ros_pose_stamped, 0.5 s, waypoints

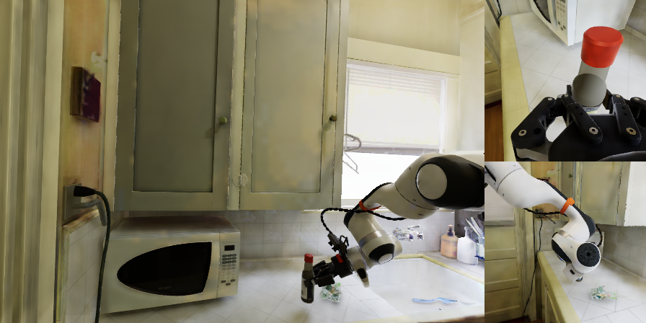R 676 -175 100, 59 65 -49, 73 -68 -2, 48. Camera 89 516 529, 84 -55 0, -54 -84 5
pose: {position: {x: 0.6761, y: -0.1752, z: 0.0998}, orientation: {x: -0.793, y: -0.342, z: -0.459, w: 0.209}}
gripper: {position: 0.0478}

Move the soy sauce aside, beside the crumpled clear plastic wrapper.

pose: {position: {x: 0.6588, y: -0.1863, z: 0.0739}, orientation: {x: -0.793, y: -0.332, z: -0.471, w: 0.198}}
gripper: {position: 0.0072}
